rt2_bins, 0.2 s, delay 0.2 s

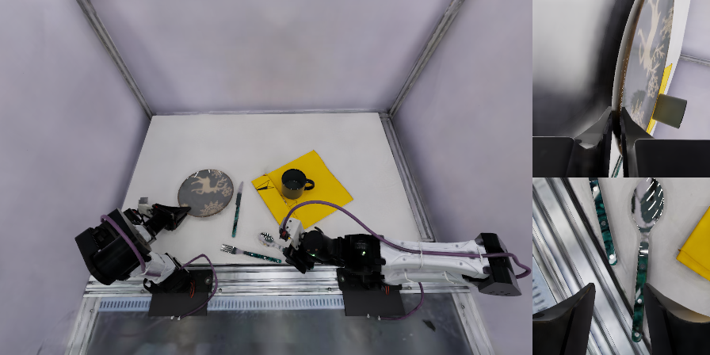R 63 -50 98, 28 68 -68, 88 -46 -10, 44. L 248 326 24, 81 -39 -43, 36 -24 90, 7. Camera -110 14 855, 51 1 -86, -1 -100 -2

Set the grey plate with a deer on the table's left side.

0 127 128 128 128 128 128 131 128 128 128 128 129 128 255
